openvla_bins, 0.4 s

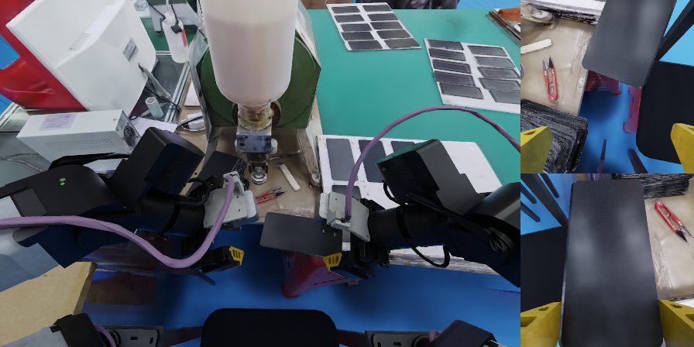R 131 118 408, -55 34 76, 22 -82 53, 71. L -50 97 408, 60 33 73, 18 83 -52, 91. Camera 561, -1 -54 -84

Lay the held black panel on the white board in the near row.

141 128 136 132 157 176 174 112 118 134 123 105 95 246
